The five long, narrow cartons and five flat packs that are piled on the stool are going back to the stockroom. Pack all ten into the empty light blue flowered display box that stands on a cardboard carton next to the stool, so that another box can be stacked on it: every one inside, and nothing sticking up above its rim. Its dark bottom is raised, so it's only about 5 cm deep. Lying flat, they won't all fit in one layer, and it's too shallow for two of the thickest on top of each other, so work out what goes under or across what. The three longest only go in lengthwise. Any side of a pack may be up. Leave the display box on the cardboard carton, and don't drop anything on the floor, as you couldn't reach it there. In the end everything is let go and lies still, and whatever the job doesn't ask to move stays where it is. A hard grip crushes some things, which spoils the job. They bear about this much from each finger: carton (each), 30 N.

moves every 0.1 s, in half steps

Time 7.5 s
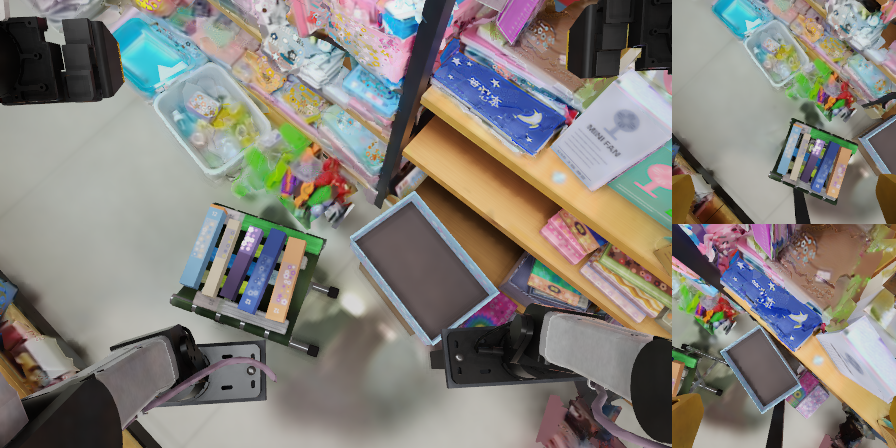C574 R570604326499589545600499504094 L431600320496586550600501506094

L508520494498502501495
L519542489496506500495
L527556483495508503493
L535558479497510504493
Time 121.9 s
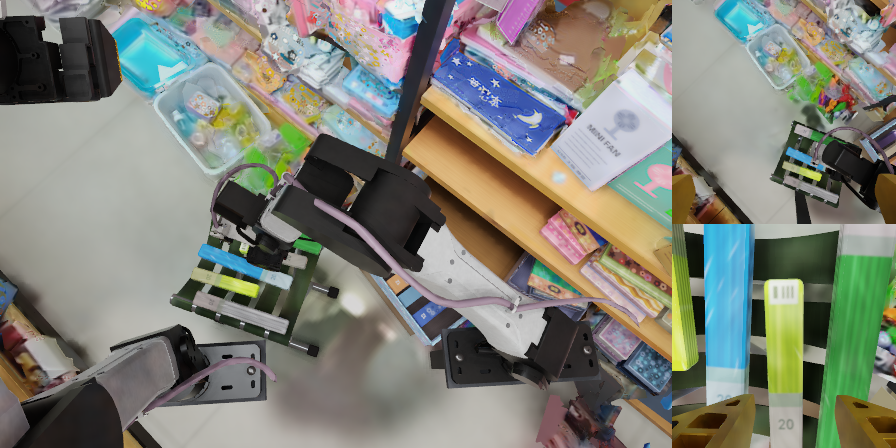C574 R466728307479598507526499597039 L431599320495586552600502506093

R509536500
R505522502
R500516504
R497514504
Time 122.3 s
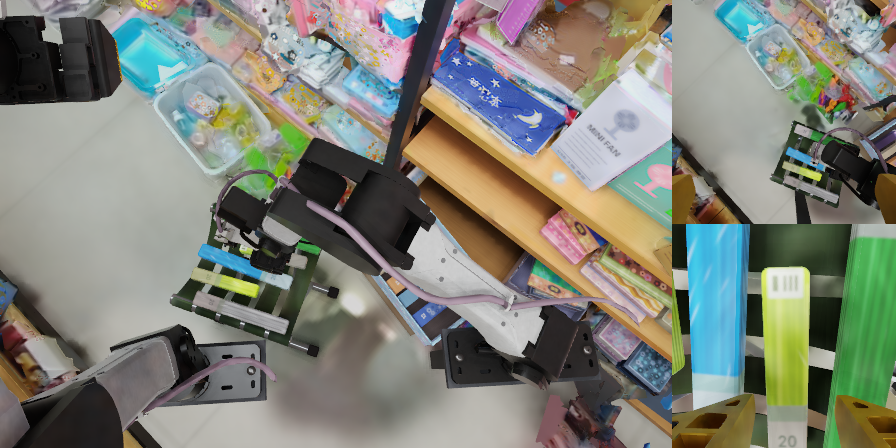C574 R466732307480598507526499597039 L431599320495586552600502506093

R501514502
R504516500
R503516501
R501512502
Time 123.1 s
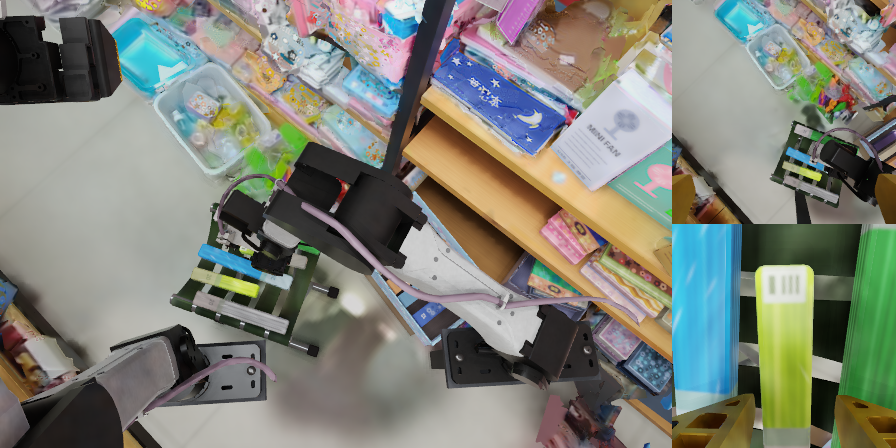C574 R466736307480598506526499597039 L431599320495586552600502506093

hold
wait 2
R503500501498502501495
R502500499498502501495
R502500499500500500493
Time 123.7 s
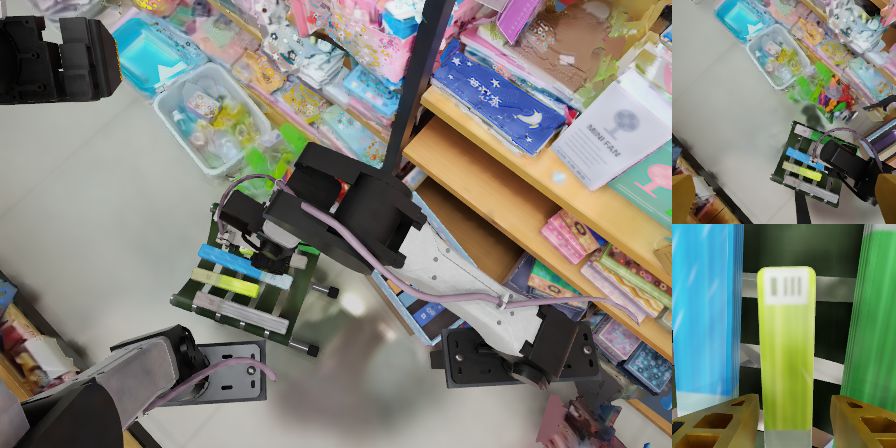C574 R466736307479598506526499597034 L431599320495586552600502506093

R502500499499500498493
R502500499499500498493
R502502499499500498493
R502502499499500498493
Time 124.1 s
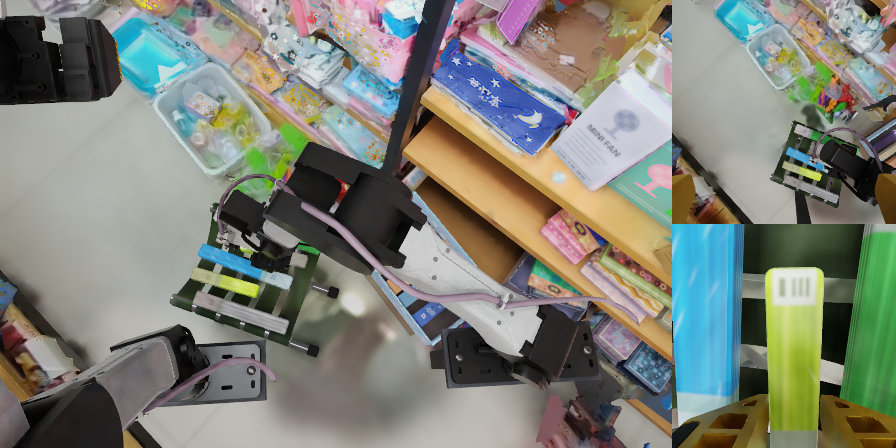C574 R466736307479598506526499597024 L431599320495586552600502506093

R502500499499500498493
R504502498499500498495
R502502499500500500495
R490470507502500504506
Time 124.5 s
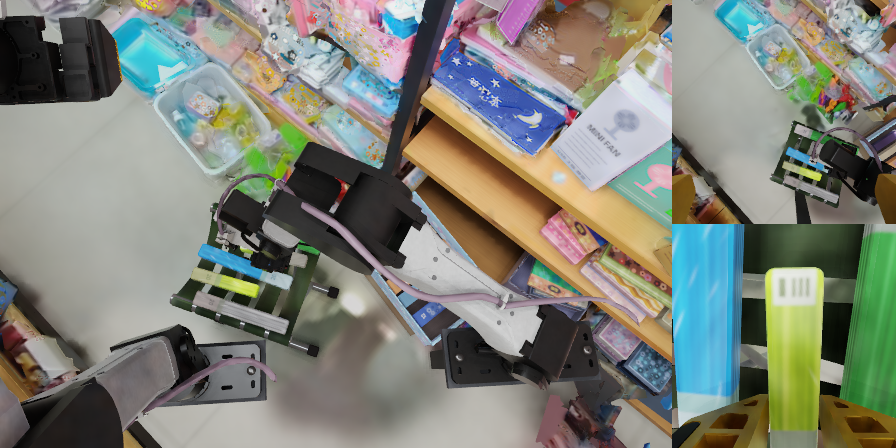C574 R466736307480598506526499597024 L431599320495586552600502506093

R477438513504500509500
R483418515504500509500
R487400515507500510500
R513398514505510511500
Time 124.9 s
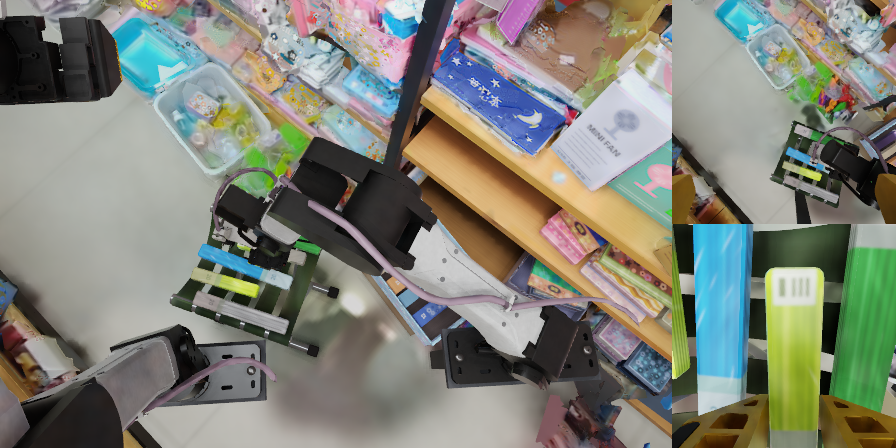C574 R466729307479598506525499597024 L431599320495586552600502506093

R543412511503518507500
R569438512502526504500
R579454514502532504500
R555464514504524505500
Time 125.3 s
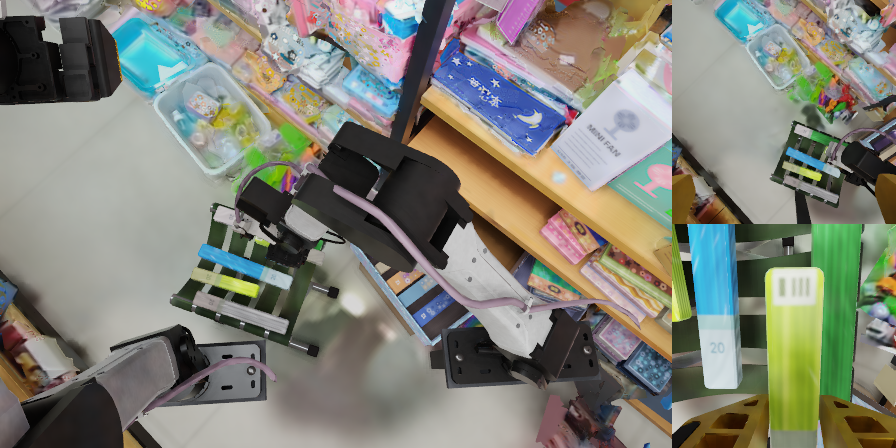C574 R477723306480598507535500594024 L431599320495586552600502506093

R555468514504524505500
R562470515504526505500
R553470515504524505500
R559474517505526502500
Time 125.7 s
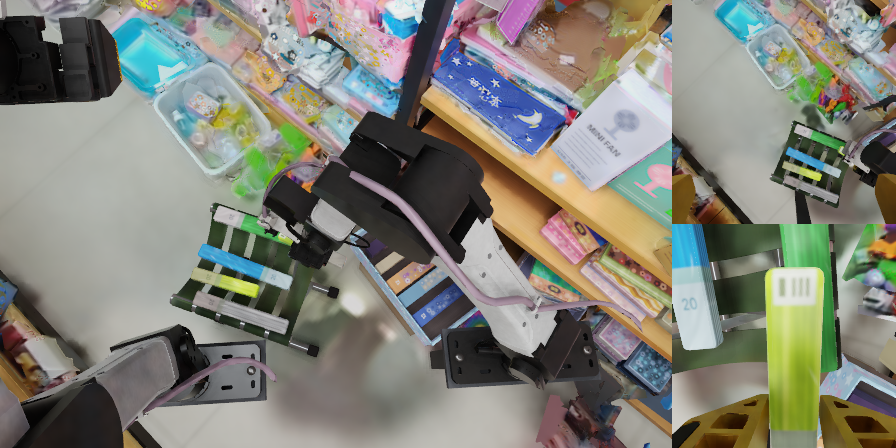C574 R486722306481598508544502590024 L431599320495586552600502506093

R564476514506526504500
R553476515506522504500
R562480515505524502500
R567482515507526501500
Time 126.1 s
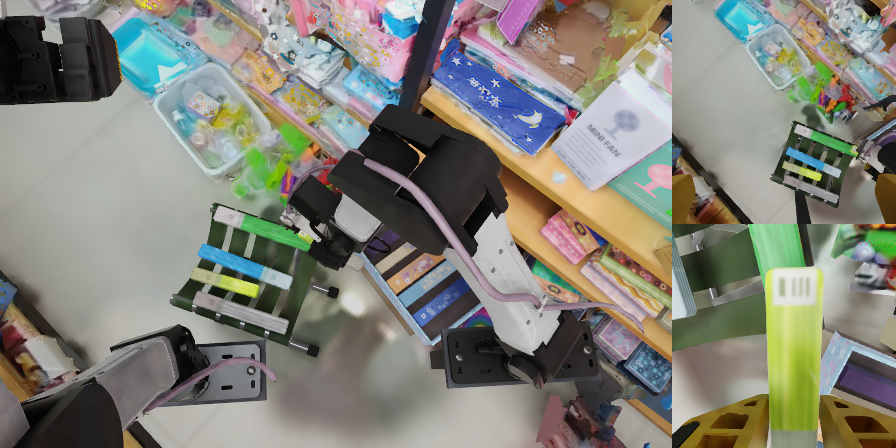C574 R496723306482598509553502585024 L431599320495586552600502506093

R557480513507524501500
R561482513506524499500
R569484514507526501500
R556482516507522501500
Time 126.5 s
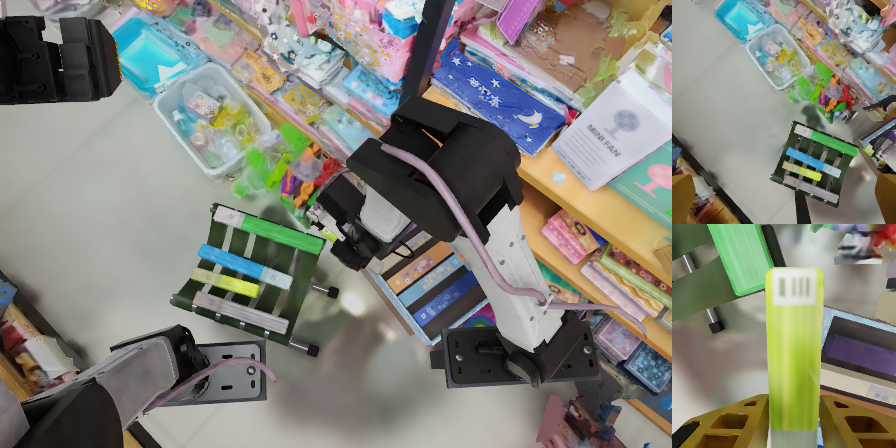C574 R507724306484598510562502578024 L431599320495586552600502506093

R563486512506524499500
R563488512507524501500
R572492513507526501500
R569494512506526499500
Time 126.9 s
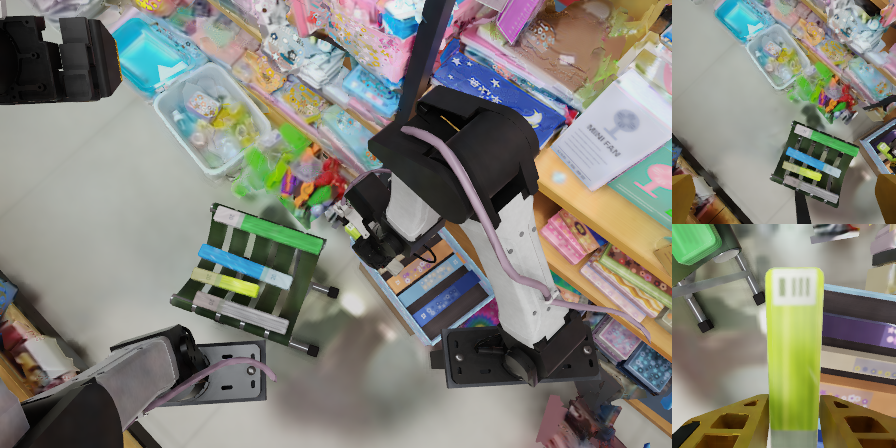C574 R516725307484598513570502571024 L431599320495586552600502506093

R559500508504522500500
R554506503504520498500
R542506496501514497500
R536516488497512495500
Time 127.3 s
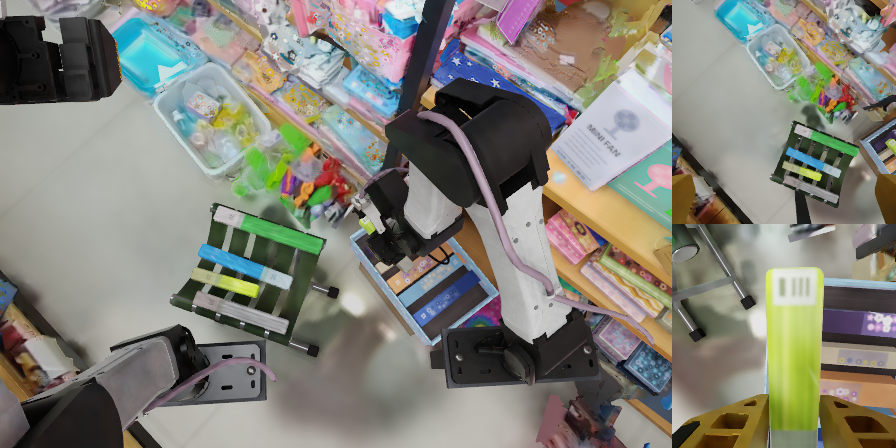C574 R521726309484597516576502565024 L431599320495586552600502506093

R528520489500512496500
R524516491500510496500
R522506494500508496500
R520498500503508496500
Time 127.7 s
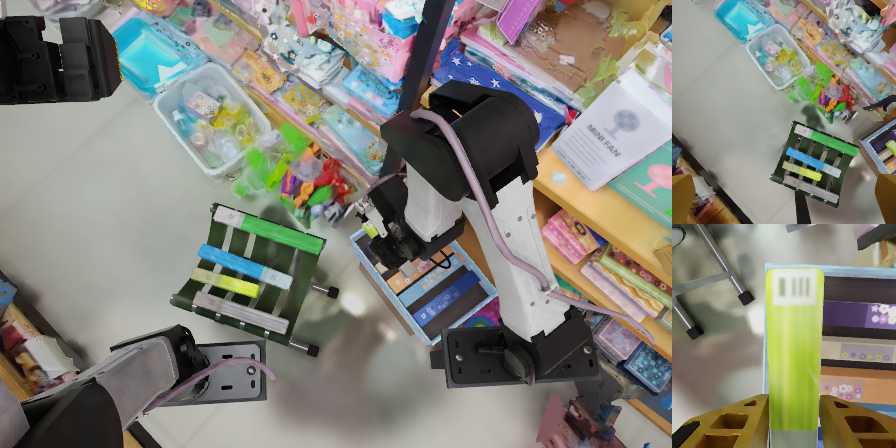C574 R523728308485598515577502564024 L431599320495586552600502506093

R516496501503508496500
R517496499503506496500
R516496497501506497500
R516496497501506497500
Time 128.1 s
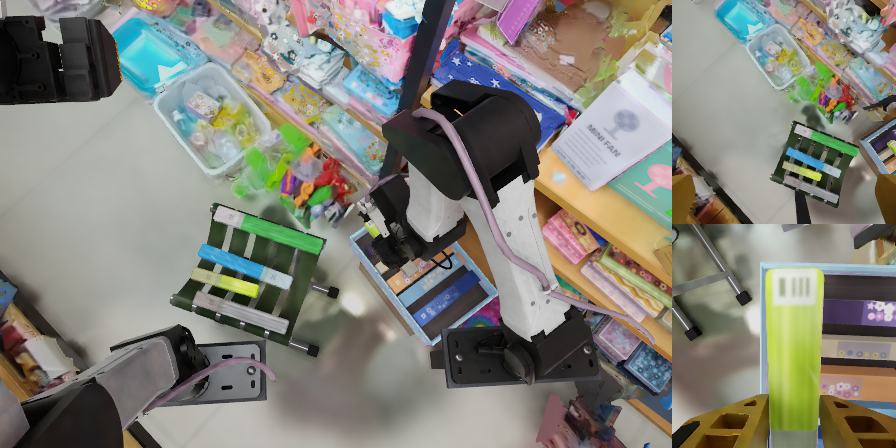C574 R524728308486598516578501562024 L431599320495586552600502506093

R509504500
R504510503
R501512502502504499500
R501516497
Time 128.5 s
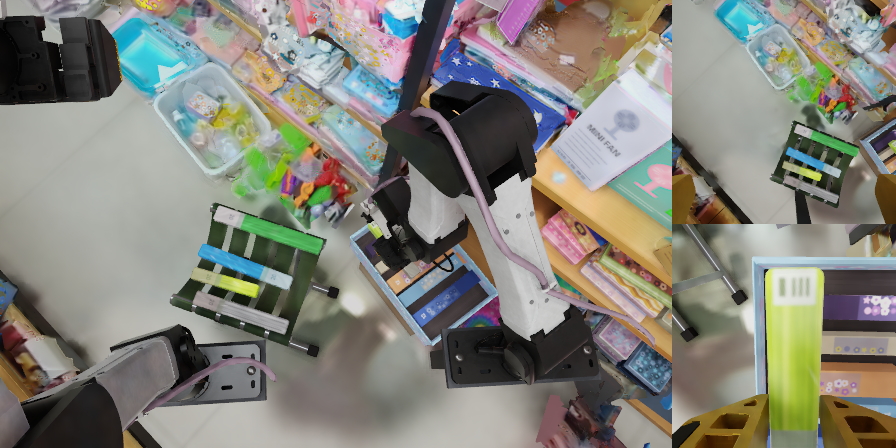C574 R525729308487598517580500561024 L431599320495586552600502506093

R499518503
R496514502
R494512505
R490510511
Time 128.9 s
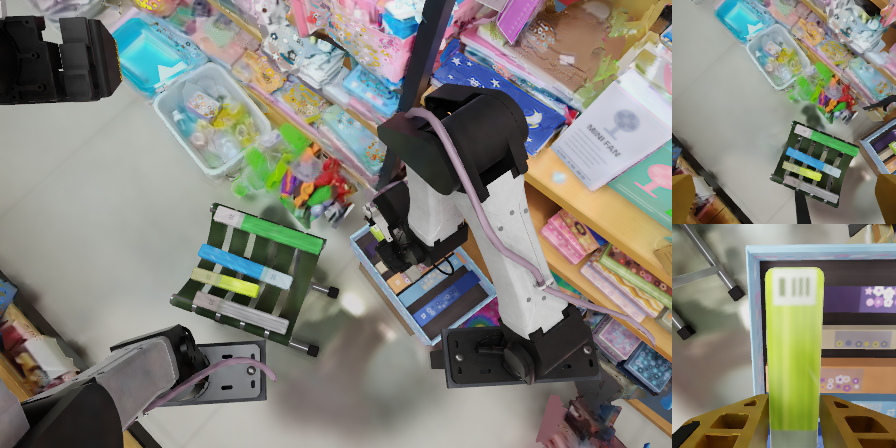C574 R526731307488598516580500560024 L431599320495586552600502506093

R490508511
R489506510
R488502512
R488502512
R488502512
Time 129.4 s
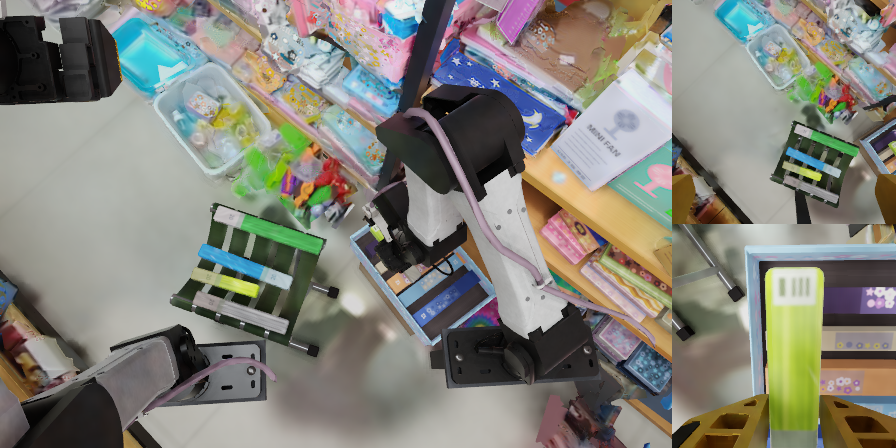C574 R526732307488598516580500560024 L431599320495586552600502506093

R489502510
R492502506
R495502503
hold
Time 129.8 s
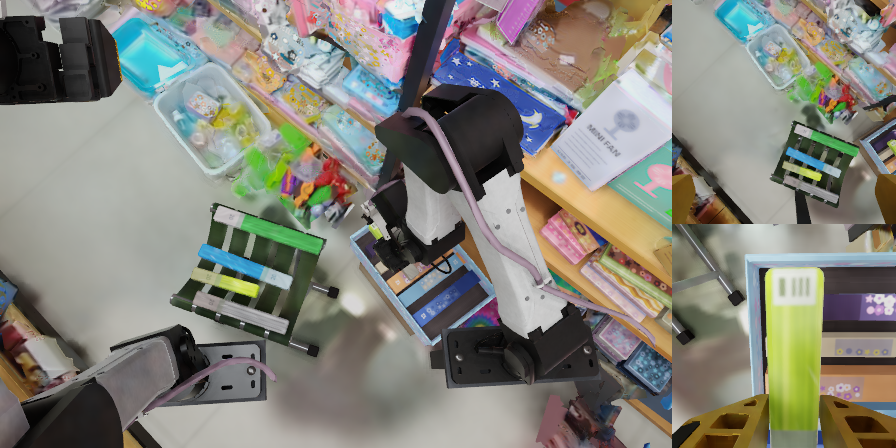C574 R525732308487598517580500560024 L431599320495586552600502506093

hold
hold
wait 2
R500520500
R500538500
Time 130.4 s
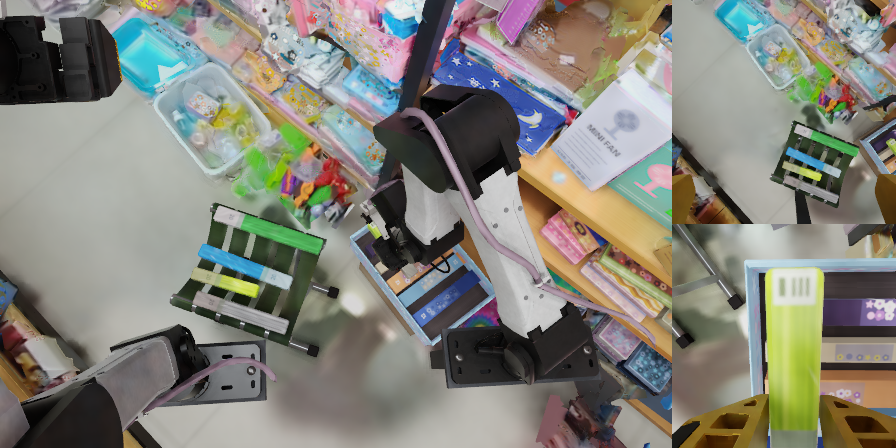C574 R525734309487597518580500560024 L431599320495586552600502506093

R501554497496500500500
R502556495
R496550497
R496544497
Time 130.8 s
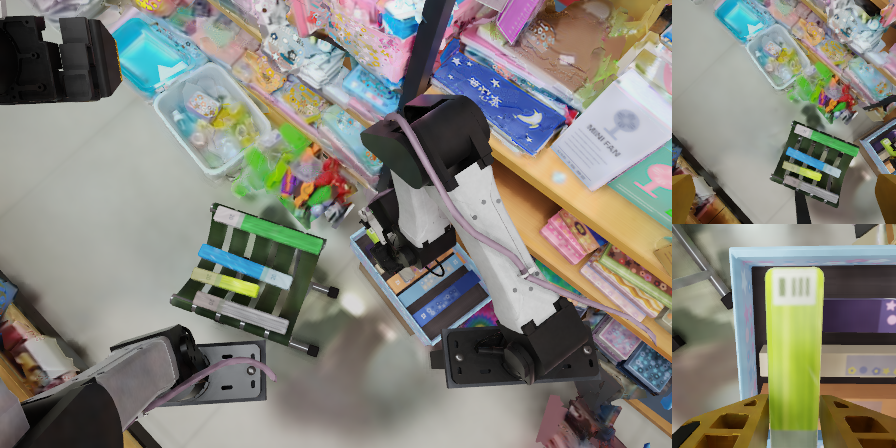C574 R525744309488598517580500559024 L431599320495586552600502506093

R498538496
R498534496
R497530495
R497526495
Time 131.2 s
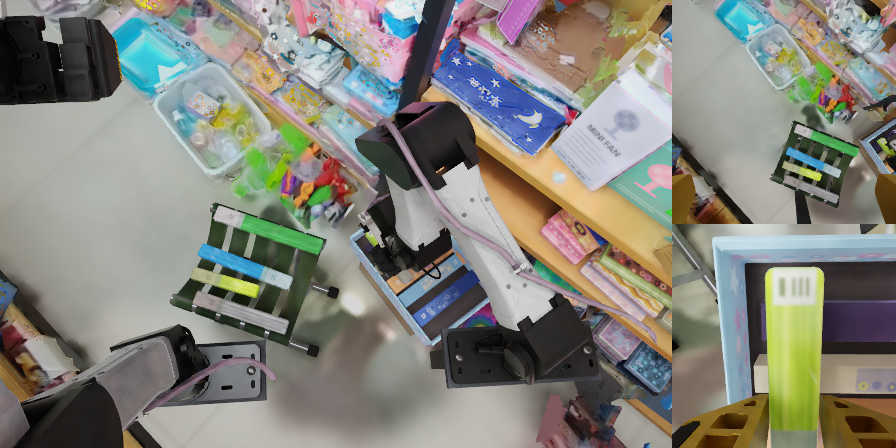C574 R525750309488598517580500559024 L431599320495586552600502506093

R497516495
R498514496
R498514496
R498512496
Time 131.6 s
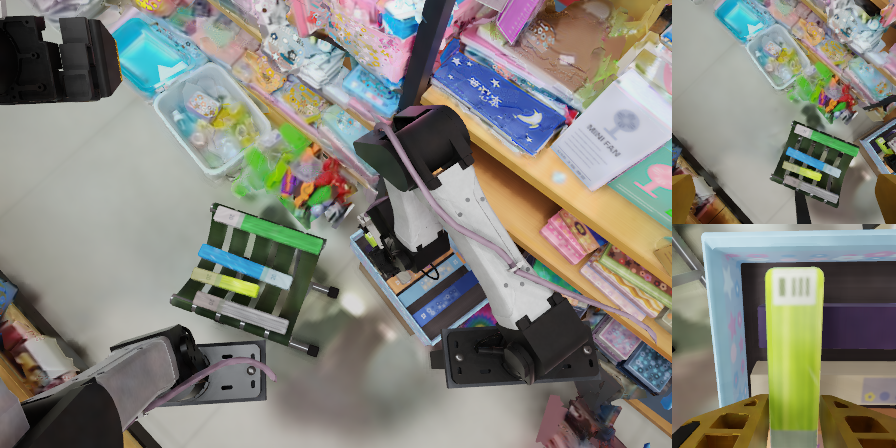C574 R525752309488598517580500559024 L431599320495586552600502506093

R499512494
R499512494
R498512496
R499512494
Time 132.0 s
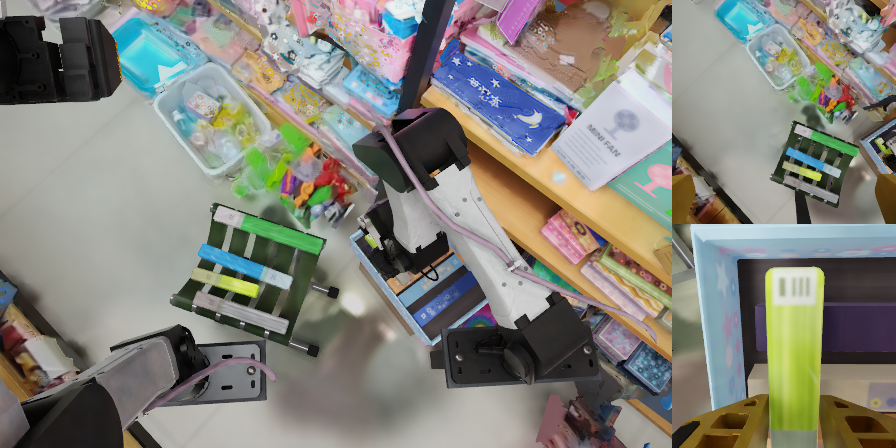C574 R525755309488598517580500559024 L431599320495586552600502506093

R497508495
R499504494
R500500496
R498500496
R497500495
R497500495
R500500496
R500500496
R500500496
R500500496
R500500496
R500500496
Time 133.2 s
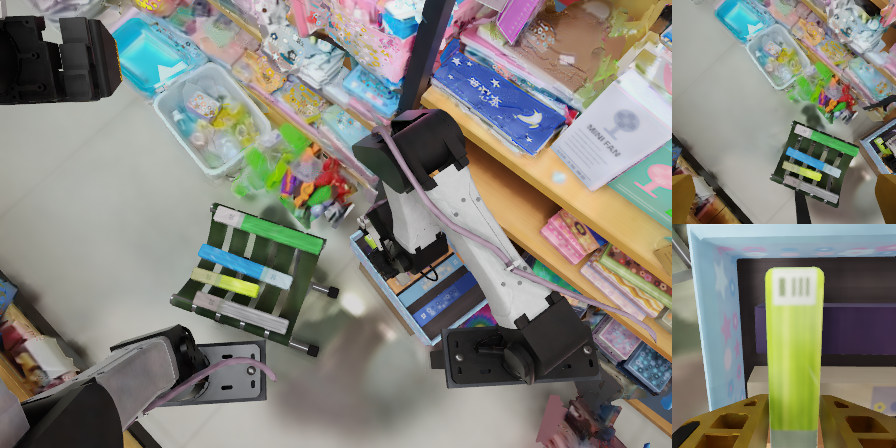C574 R525755309487598517580500559024 L431599320495586552600502506093

hold
R501500497497500499514
R501500497497500499508
hold
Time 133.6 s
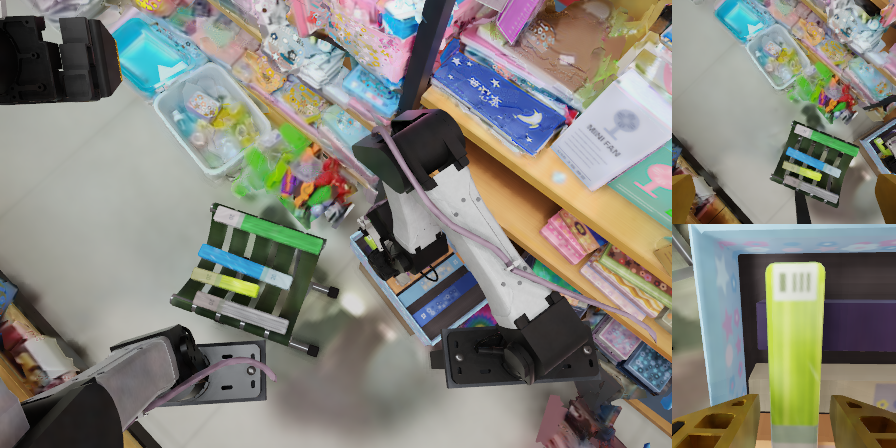C574 R525755308487598516580501560033 L431599320495586552600502506093

hold
hold
hold
R499498503
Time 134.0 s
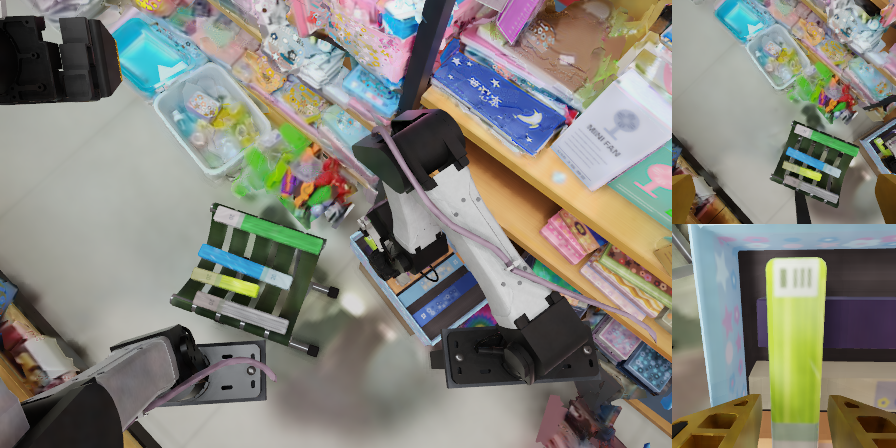C574 R525755308488598515580501560032 L431599320495586552600502506093

R487474519506500504500
R477452535510500507500
R478432532510498507500
R479420530510496507500
R484402512506488504508
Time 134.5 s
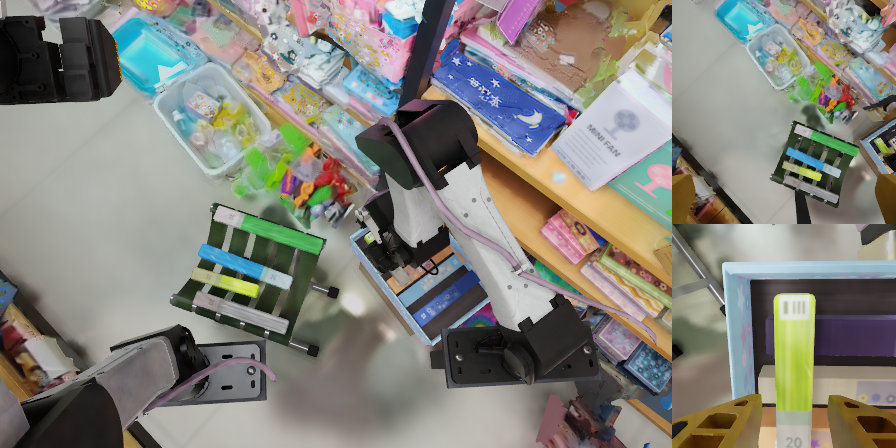C574 R523747310486598517580501560034 L431599320495586552600502506093

R484388499504482503508
R463376495505476502500
R442372494506472504500
R422390488506472504500
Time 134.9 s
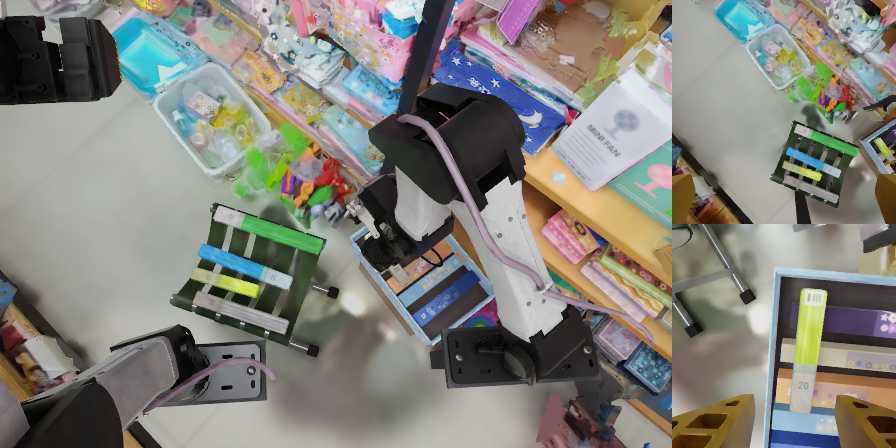C574 R519728308486598514573501568040 L431599320495586552600502506093

R416406486506474504500
R417432483504480505500
R413444494507486506500
R407454504508488507500
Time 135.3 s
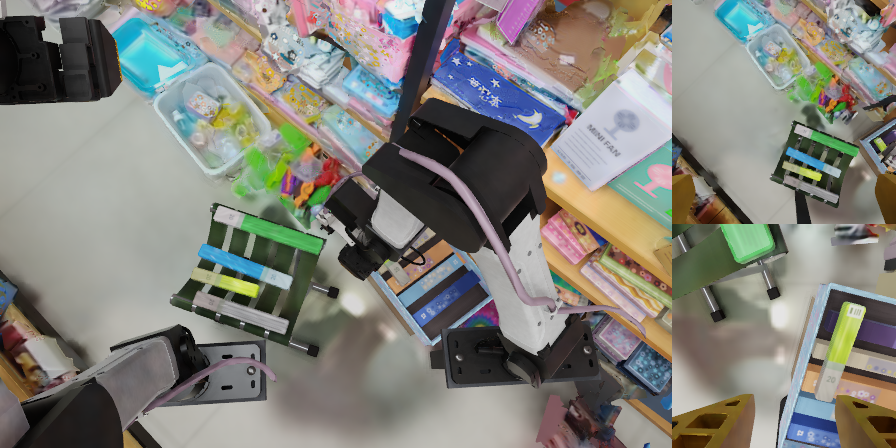C574 R508719302486599509563502578040 L431599320495586552600502506093

R405456505508490507500
R404462503508490507500
R402466502508490507500
R399470501508488507500
